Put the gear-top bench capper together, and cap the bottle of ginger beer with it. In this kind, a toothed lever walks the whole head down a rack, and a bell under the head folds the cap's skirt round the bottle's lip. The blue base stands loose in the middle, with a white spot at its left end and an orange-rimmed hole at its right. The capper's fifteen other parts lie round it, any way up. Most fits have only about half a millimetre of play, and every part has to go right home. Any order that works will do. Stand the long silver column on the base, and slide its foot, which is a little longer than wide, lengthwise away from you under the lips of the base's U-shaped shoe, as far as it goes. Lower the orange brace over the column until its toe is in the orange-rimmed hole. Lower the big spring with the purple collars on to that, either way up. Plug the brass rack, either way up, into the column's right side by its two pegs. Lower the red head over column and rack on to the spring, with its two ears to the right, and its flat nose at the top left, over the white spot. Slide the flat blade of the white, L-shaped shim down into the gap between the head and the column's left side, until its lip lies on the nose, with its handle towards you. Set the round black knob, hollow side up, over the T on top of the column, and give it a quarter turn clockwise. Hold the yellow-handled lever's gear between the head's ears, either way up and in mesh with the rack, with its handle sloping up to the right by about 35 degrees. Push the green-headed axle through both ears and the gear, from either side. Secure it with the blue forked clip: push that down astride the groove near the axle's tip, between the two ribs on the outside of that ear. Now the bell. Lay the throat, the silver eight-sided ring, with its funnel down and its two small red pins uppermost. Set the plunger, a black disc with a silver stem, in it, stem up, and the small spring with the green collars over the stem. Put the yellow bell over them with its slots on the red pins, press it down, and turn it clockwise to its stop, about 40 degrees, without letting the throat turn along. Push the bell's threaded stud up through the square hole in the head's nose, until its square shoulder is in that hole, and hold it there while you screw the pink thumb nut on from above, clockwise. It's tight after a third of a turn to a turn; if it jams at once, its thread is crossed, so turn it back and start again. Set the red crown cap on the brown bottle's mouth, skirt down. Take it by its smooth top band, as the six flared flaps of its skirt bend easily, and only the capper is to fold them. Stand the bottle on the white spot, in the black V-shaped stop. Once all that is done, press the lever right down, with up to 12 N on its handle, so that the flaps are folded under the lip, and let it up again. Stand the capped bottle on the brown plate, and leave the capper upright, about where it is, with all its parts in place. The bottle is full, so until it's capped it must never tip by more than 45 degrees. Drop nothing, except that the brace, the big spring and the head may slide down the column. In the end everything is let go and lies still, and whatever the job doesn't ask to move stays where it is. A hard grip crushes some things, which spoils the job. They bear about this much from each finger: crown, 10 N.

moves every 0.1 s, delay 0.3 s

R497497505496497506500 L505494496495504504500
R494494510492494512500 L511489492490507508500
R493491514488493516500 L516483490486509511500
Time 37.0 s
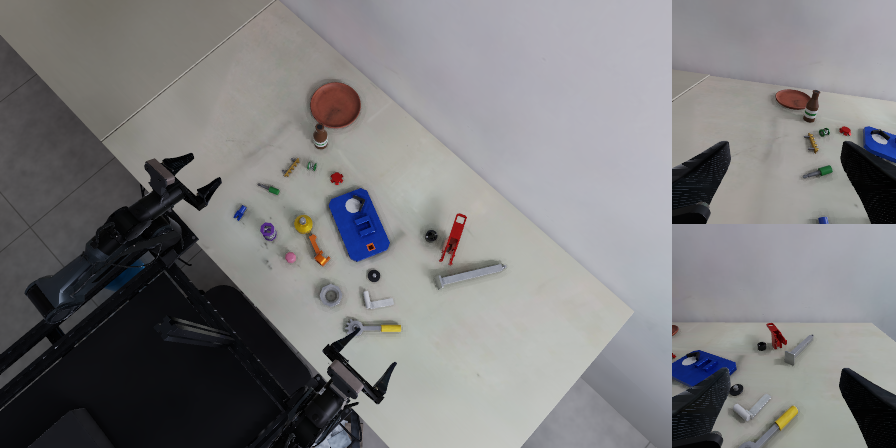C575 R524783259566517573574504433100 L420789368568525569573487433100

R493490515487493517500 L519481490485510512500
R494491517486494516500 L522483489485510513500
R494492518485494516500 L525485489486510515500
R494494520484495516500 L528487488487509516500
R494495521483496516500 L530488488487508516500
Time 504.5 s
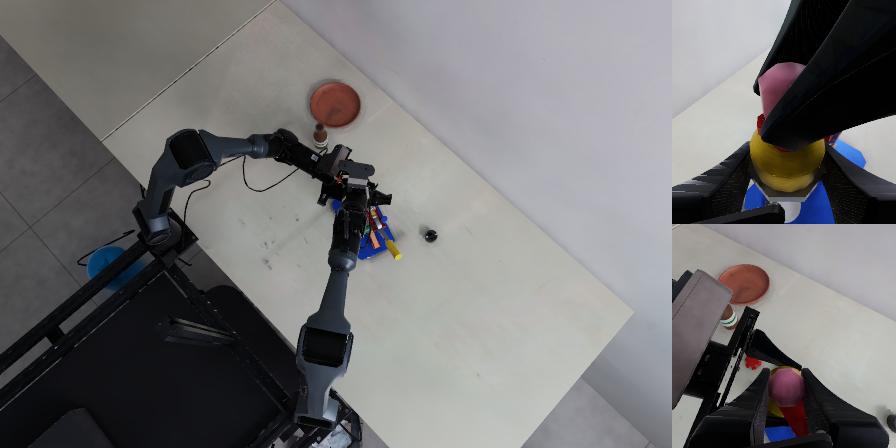C575 R516787359511571570598502482027 L517801356584538461458500409056

R500498500
R501498500
R500498500
hold
hold
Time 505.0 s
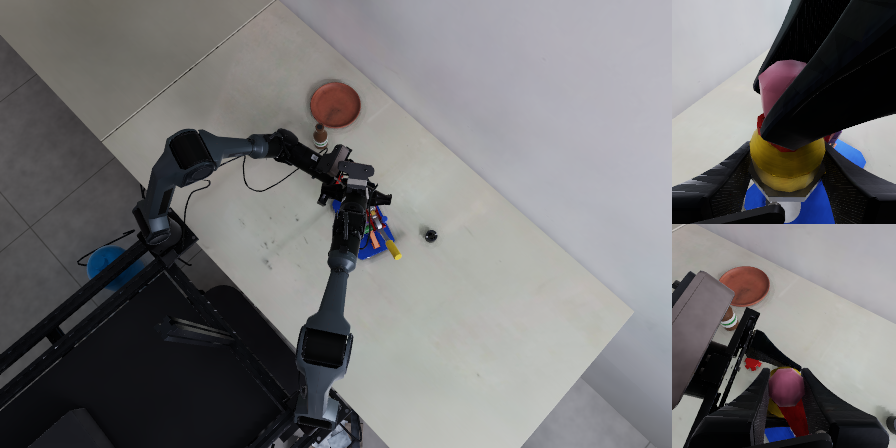C575 R516787359511570570598502482027 L517801356584538461458500409056

hold
R501499500500500499514
R500499500500500500509
hold
R500503501
R500503501
R500503501
R500503501
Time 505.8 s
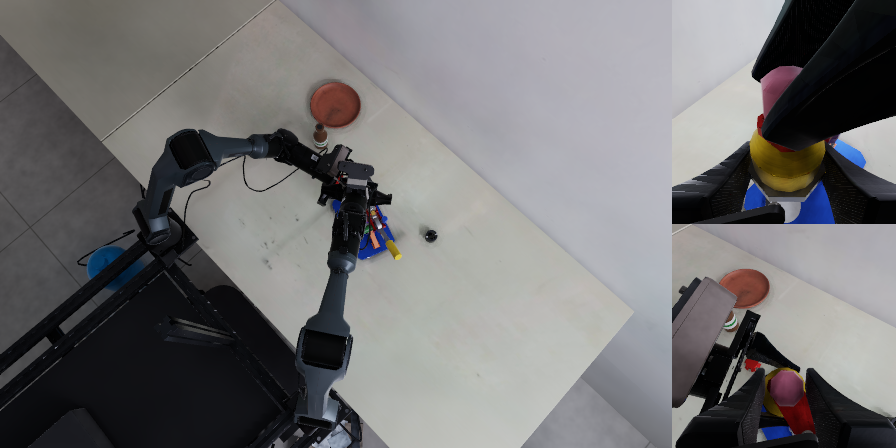C575 R516785359512570571598501483036 L517801356584538461458500409056

R500503501500493500500
R501503500500485500500
R500503500499480500500
R501503499499478500500
R499503499498477500500
R497503498499476501500
R497502498499476501500
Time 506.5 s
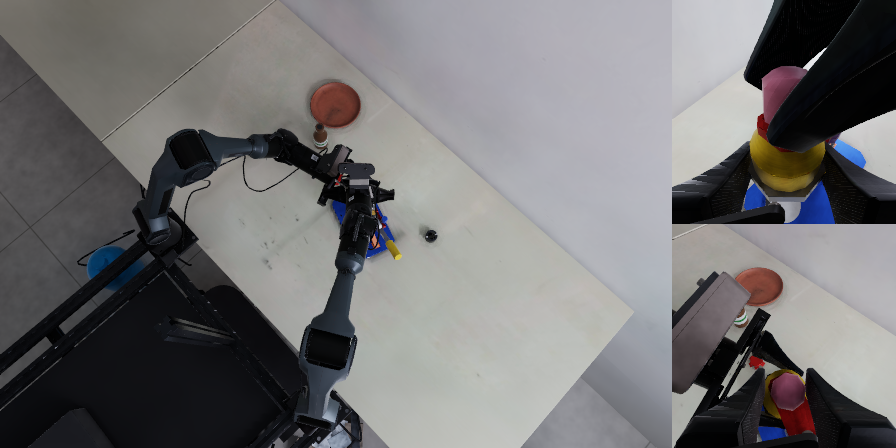C575 R515785360500569572600500499036 L517801356584538461458500409056

R496502498499476501500
R496501497499476501500
R496502496498476501500
R496502496498476501500
R495501495498476501500
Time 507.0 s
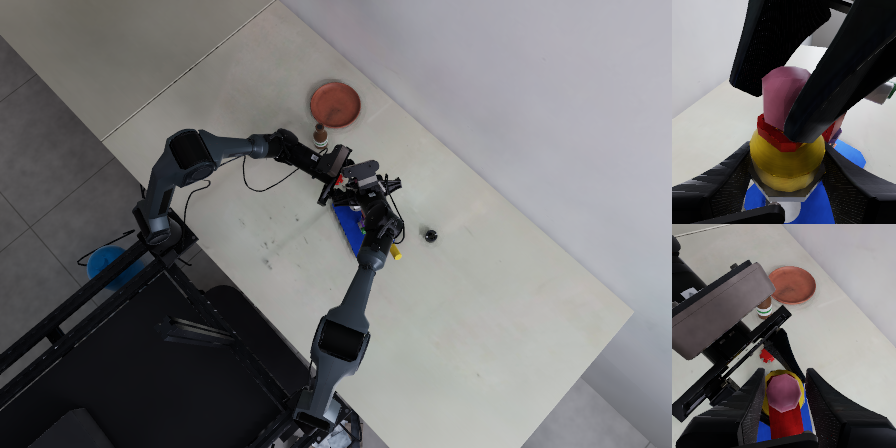C575 R515785360480569569596500528036 L517801356584538461458500409056

R496501495499483502500
R497502495499491502500
R498502497499497502500
R498501498
R498501498
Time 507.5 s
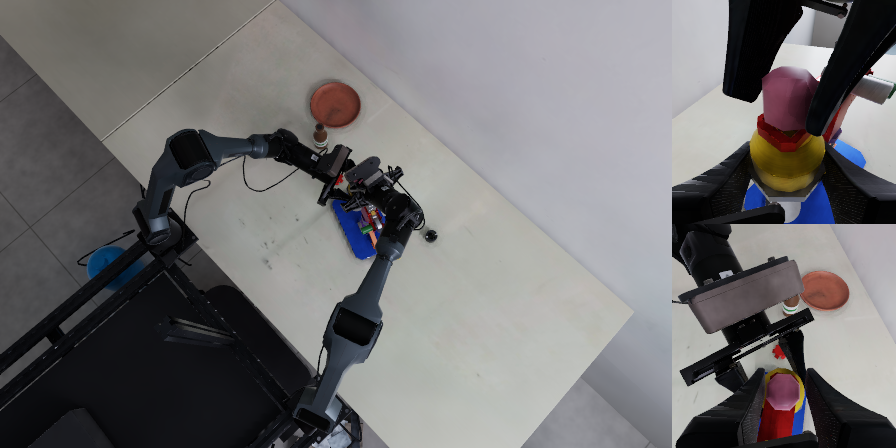C575 R514785359459570558582500558036 L517801356584538461458500409056

R499501498
R499501499
hold
hold
hold
hold
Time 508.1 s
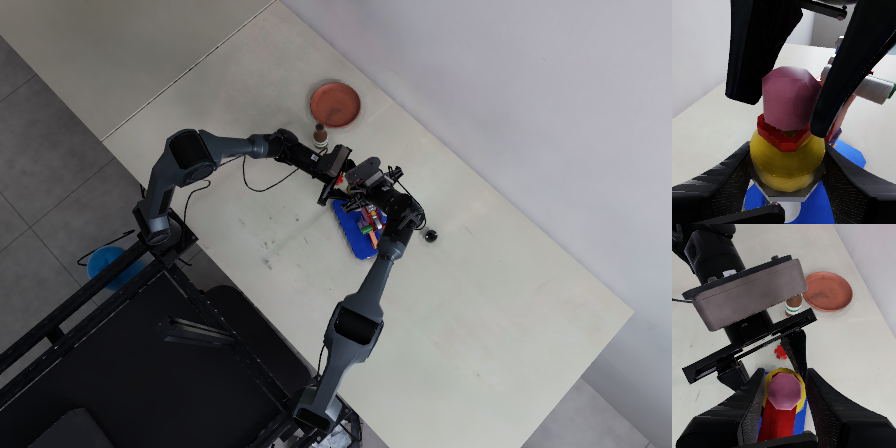C575 R514786359458570558581501559036 L517801356584538461458500409056

hold
R500499500500500500486
R500500500500500500486
R500500500500500500494
hold
hold
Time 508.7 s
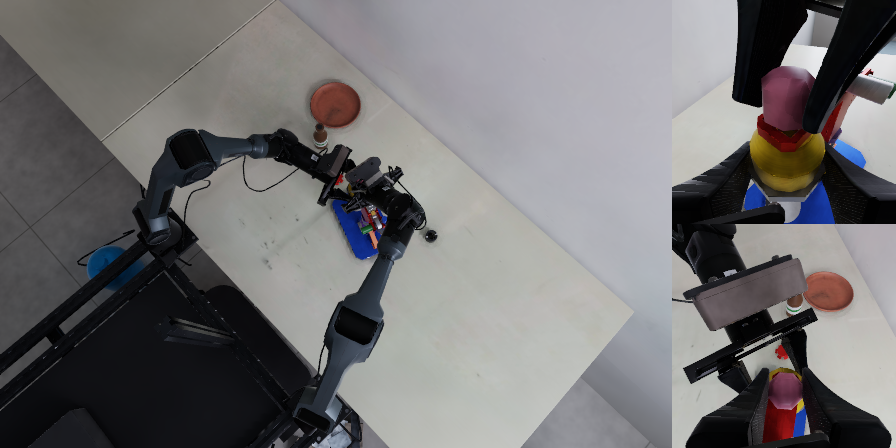C575 R514785359457570557581501559028 L517801356584538461458500409056

hold
R500501500500508501506
R500501501500516500500
R500502501499522500500
R501502501499524500500
R502502501500524499500
R502502500500523499500
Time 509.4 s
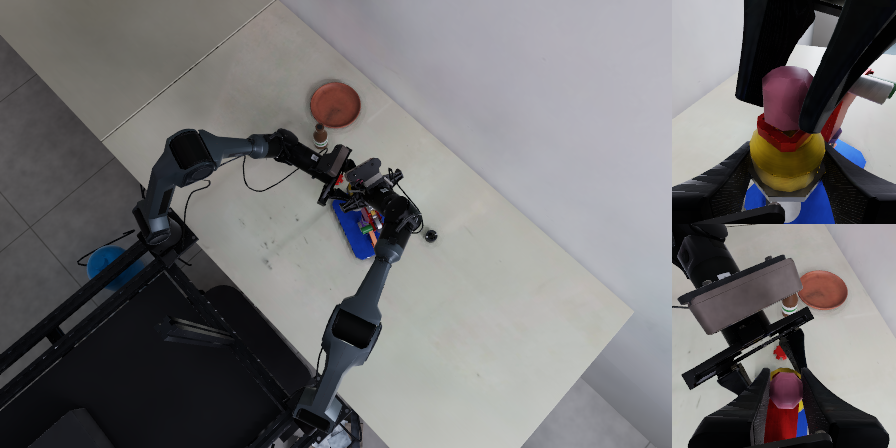C575 R514785359462569561586502551027 L517801356584538461458500409056

R502502500500523499500
R502501500500523499500
R502501500500524499500
R502501499500523499500
R502501499501523499500
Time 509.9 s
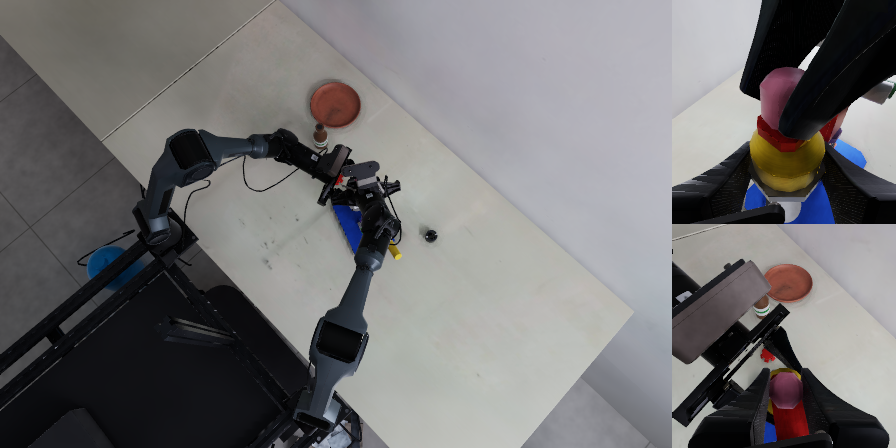C575 R515786359484570570598503520027 L517801356584538461458500409056

R501501499501523499500
R501501499501515498500
R500501499501508498500
hold
R498501499
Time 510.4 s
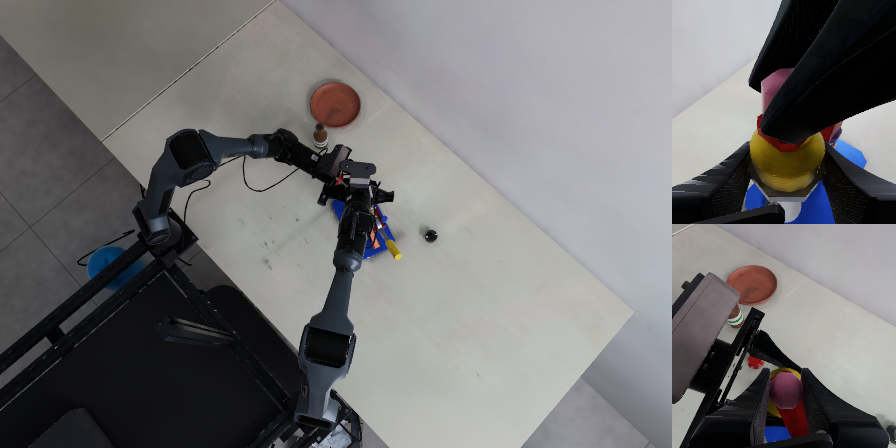C575 R516786360508571570599502487027 L517801356584538461458500409056

hold
hold
hold
hold
hold
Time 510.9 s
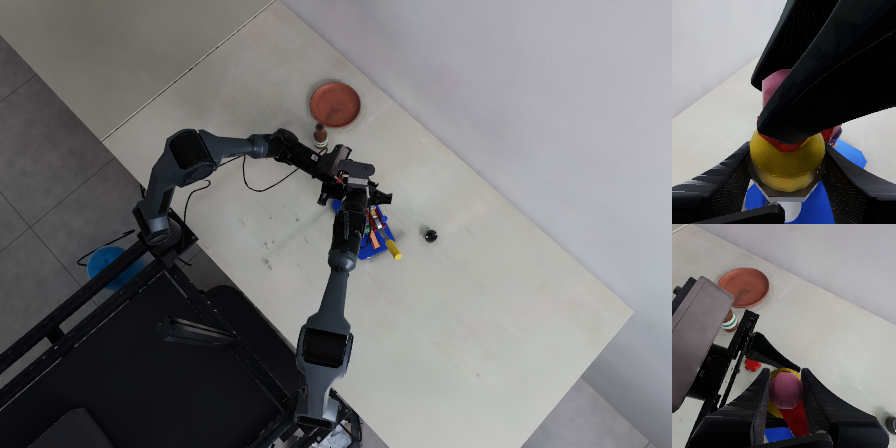C575 R516786360512570570598502482027 L517801356584538461458500409056

hold
hold
R500501500499500500514
R500501500499500500508
hold
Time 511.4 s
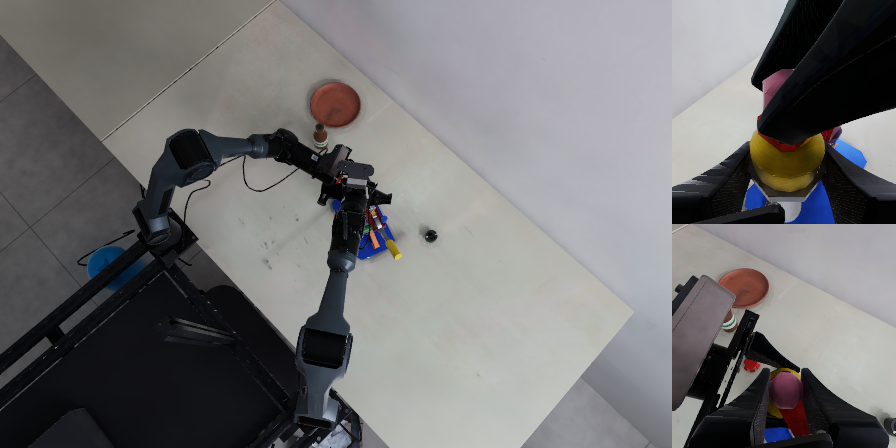C575 R516786359512570571598501482027 L517801356584538461458500409056

hold
R500498501
R500499501
R500498502
R500498501501493500500
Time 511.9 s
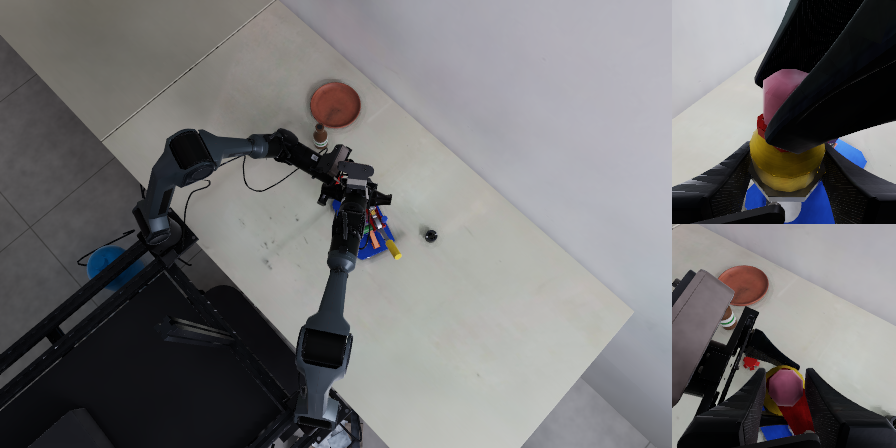C575 R516786359512570570598501482035 L517801356584538461458500409056

R501499501501485500500
R500499501501480500500
R501498501500479501500
R500497501500479500500
R498497501501479500500
R498497501501478500500
R498497501501478500500
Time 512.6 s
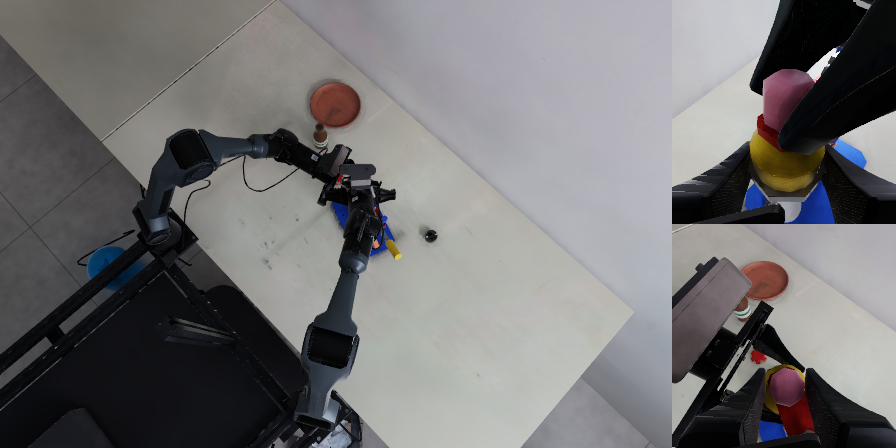C575 R515787359497571570600501504035 L517801356584538461458500409056

R498497500501478501500
R498497499501478501500
R498496499501478501500
R497496499501478501500
R498496499501485501500
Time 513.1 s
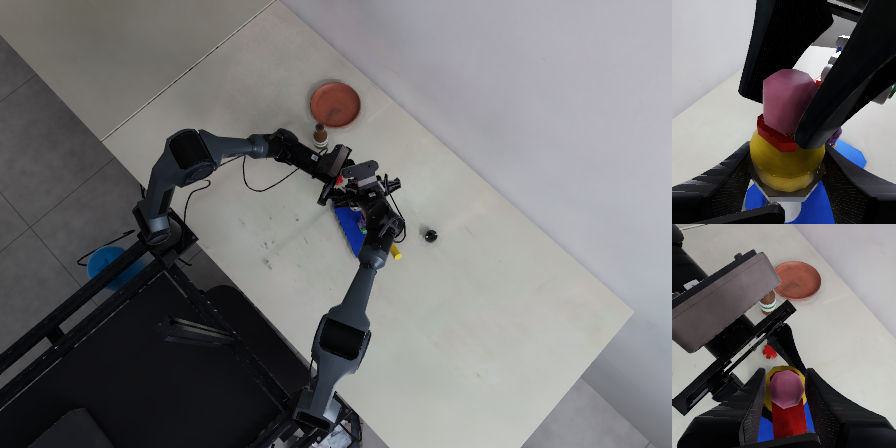C575 R514786359475571566594501534035 L517801356584538461458500409056

R498497499501492501500
R499497500502497501487
R500496501502499502487
R500496501502499502494
R499497501
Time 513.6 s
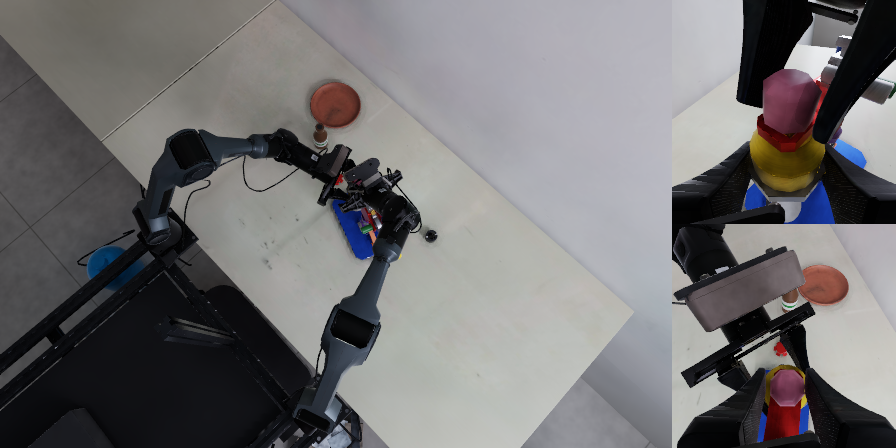C575 R514786358462571559585501553032 L517801356584538461458500409056

R499497501
R500497501
R499498501501508500506
R499498502500516500500
R501498503500522500500
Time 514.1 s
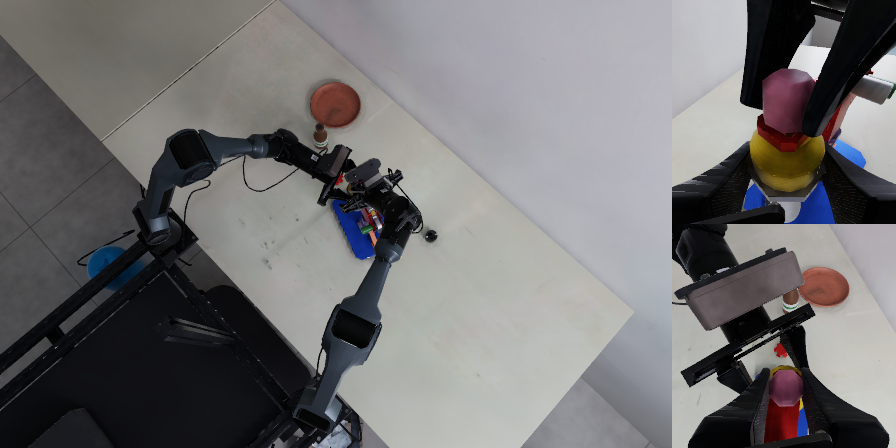C575 R514786358460570559584502554027 L517801356584538461458500409056

R502498502500524499500
R503498502501523499500
R503498502501523499500
R502498502501516499500
R501498501502509499500
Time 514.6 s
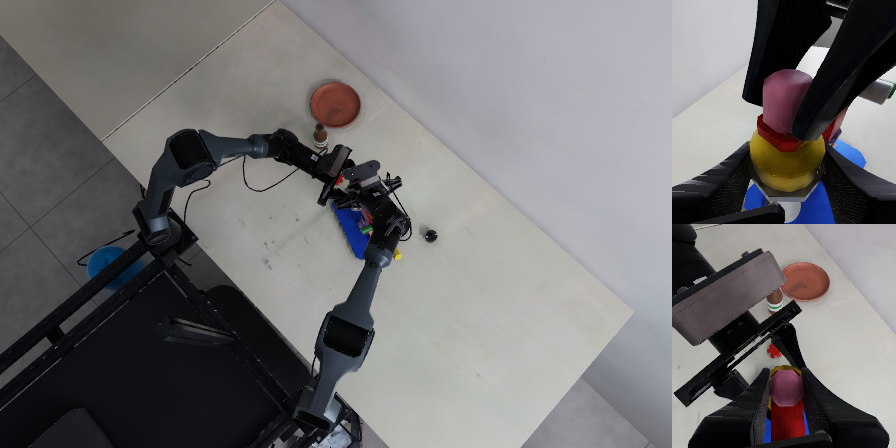C575 R514786359474571566594503534027 L517801356584538461458500409056

R501498501502504498500
R501498501502502498500
R501497501
R501498500
R501498500
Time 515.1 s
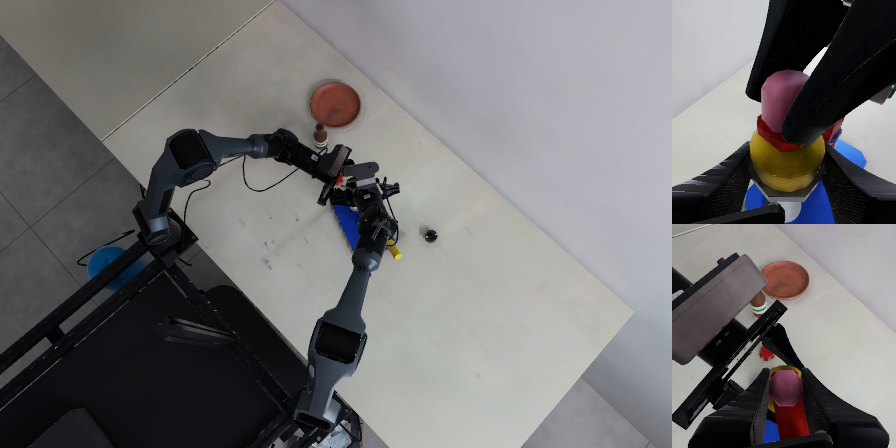C575 R515787359484571569598503519027 L517801356584538461458500409056

R501498500
R500498500
R500498501
R500498501
R500498500
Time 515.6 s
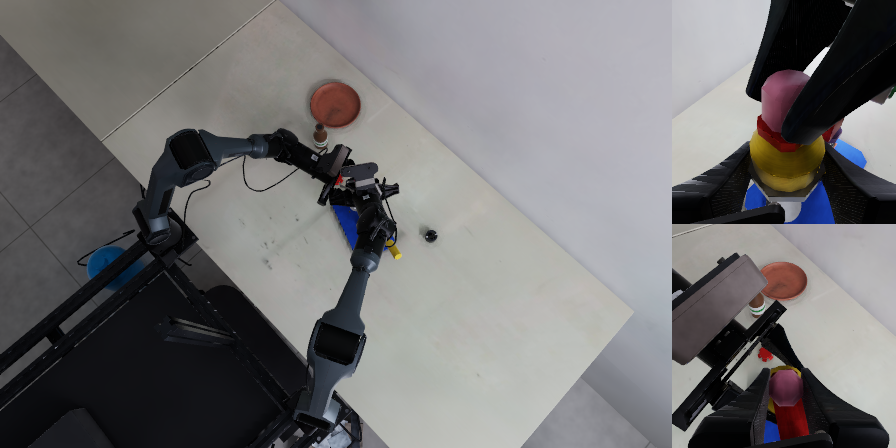C575 R515787359486570570598502518027 L517801356584538461458500409056

hold
R501498501500506500500
R502499501500513500500
R502499501500518500500
R502499501501520500500
R502499501501521501500
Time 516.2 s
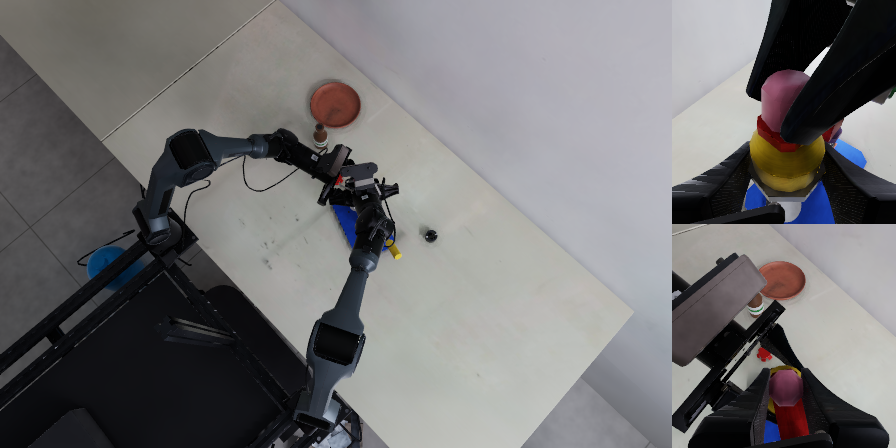C575 R515787359489571570599501515027 L517801356584538461458500409056

R503498500501521501500
R502498500501514501500
R501499500501508500500
R501499501501503500500
hold
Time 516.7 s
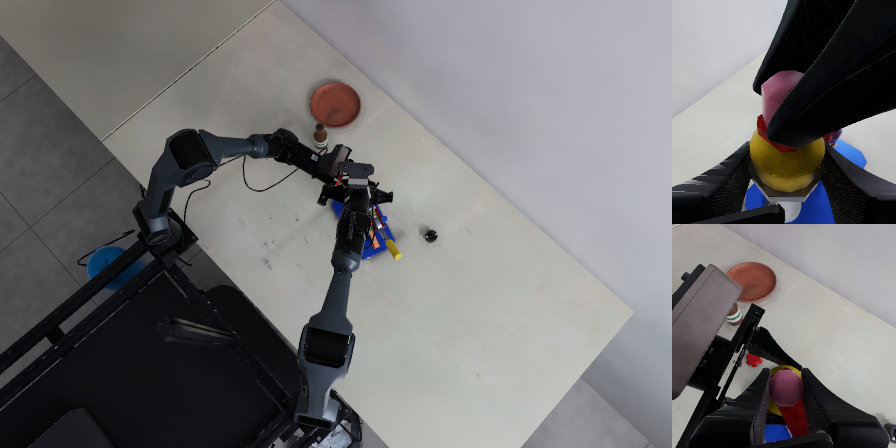C575 R515787359509571570599500488027 L517801356584538461458500409056

hold
hold
hold
hold
hold
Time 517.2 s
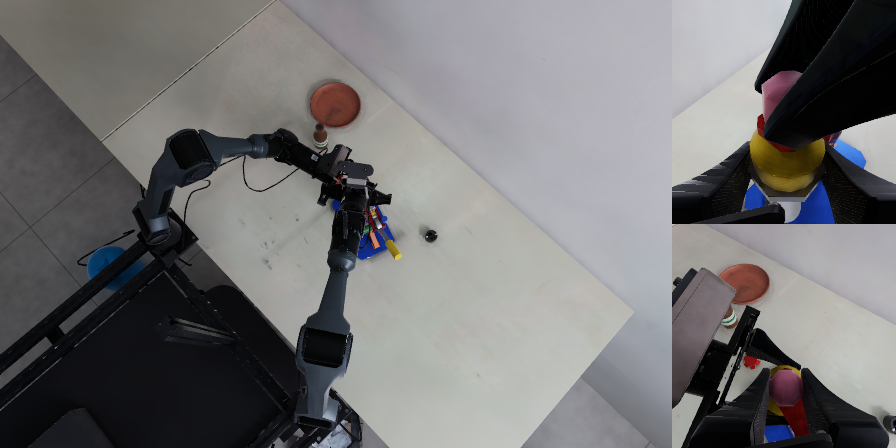C575 R515787359512571569599500483027 L517801356584538461458500409056

R501499500500500500514
R501499500500500500508
hold
R500503498
R500503498
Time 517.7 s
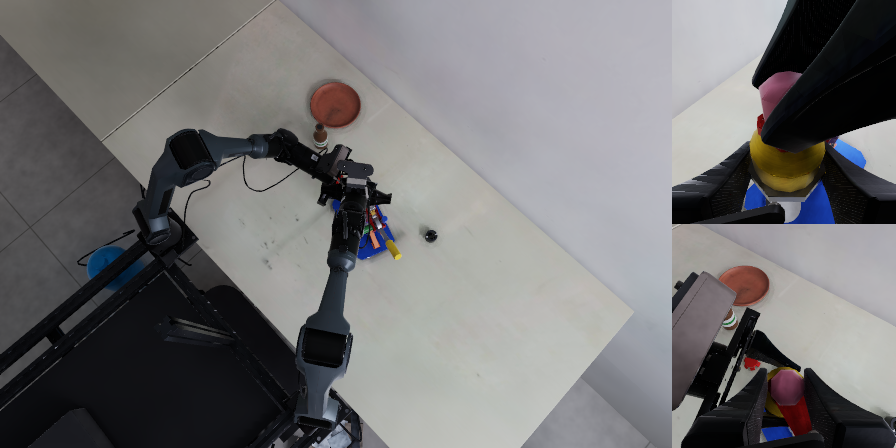C575 R516786360512570570599500483035 L517801356584538461458500409056

R500503498
R500503498
R500503499499492500500
R501503499500485500500
R500502500500479500500
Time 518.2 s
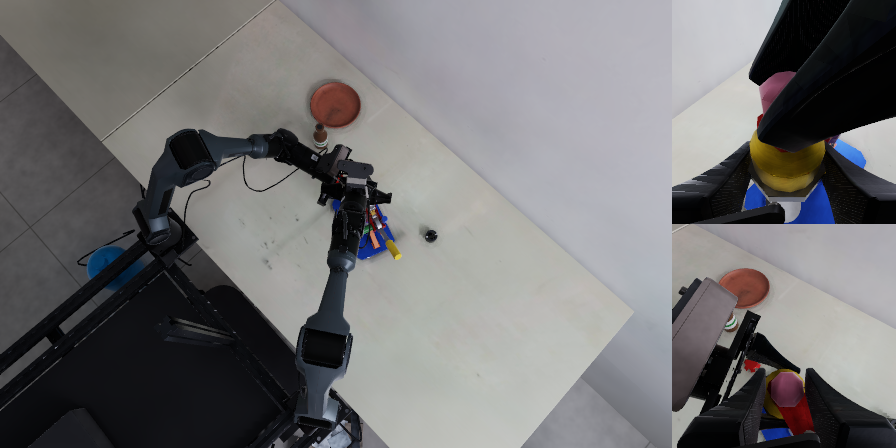C575 R516785360512570571599500483035 L517801356584538461458500409056

R501502499499478500500
R499503500499477500500
R498505499499477500500
R498506499499477501500
R498505499499477501500
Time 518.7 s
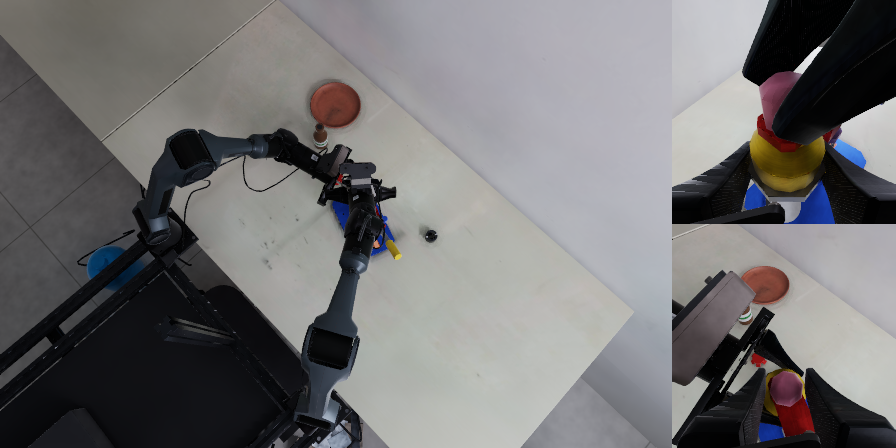C575 R515784359496570572600500506035 L517801356584538461458500409056

R497505499499476501500
R497504498499476501500
R496504497499476501500
R497504496499476501500
R497505497499484502500
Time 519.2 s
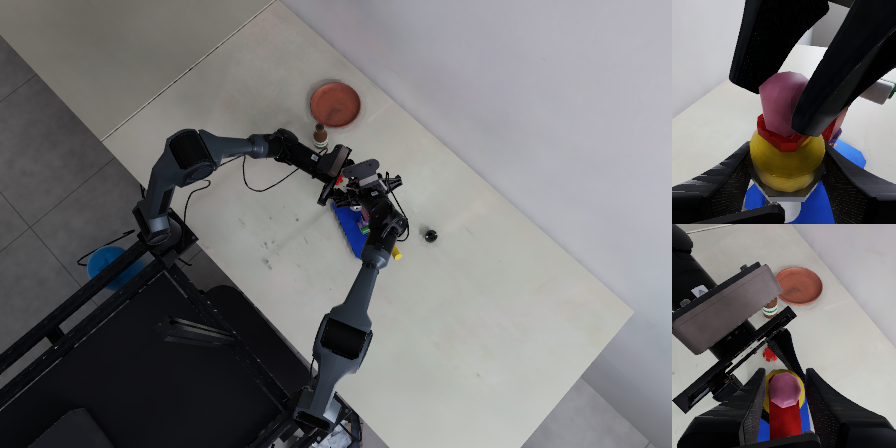C575 R514784359473570566593500538035 L517801356584538461458500409056

R498505497499492502500
R499505498499497502487
R499503500499499502487
R500503500499499502494
R500504500
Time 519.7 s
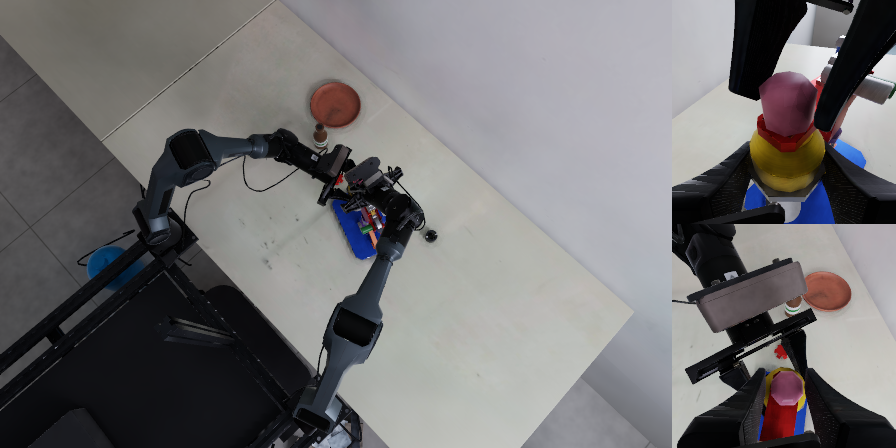C575 R514785359459570558582500558032 L517801356584538461458500409056

R500504499
R500504499
R500503500499508502506
R500503501499516501500
R500502502500522501500
R502502502500523500500
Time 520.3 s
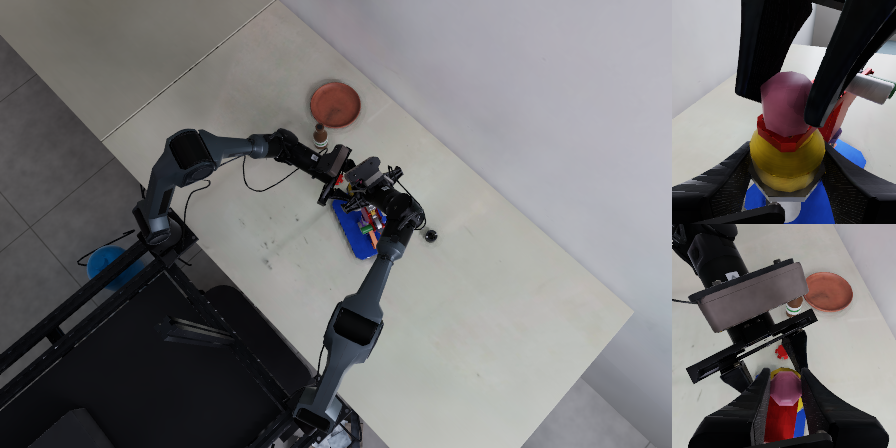C575 R514785359458570558581501558027 L517801356584538461458500409056

R502502501500522499500
R502502501500522499500
R502502501500515499500
R501502500500508499500
R501502500500503498500
